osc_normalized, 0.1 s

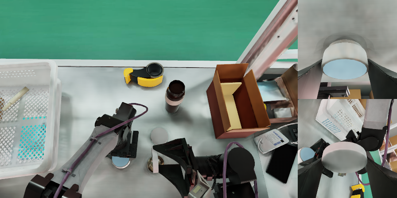R 222 -31 245, 0 100 0, 58 0 81, 72. L 271 96 29, -2 1 -100, -13 -99 0, 72. Camera 149 0 786, 43 -3 -90, -6 -100 0

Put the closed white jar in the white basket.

[0.000, 0.000, 0.000, 0.000, 0.000, 0.000, 0.28, 0.045, -0.064, 0.075, -0.199, -0.081, 0.084, 0.31]
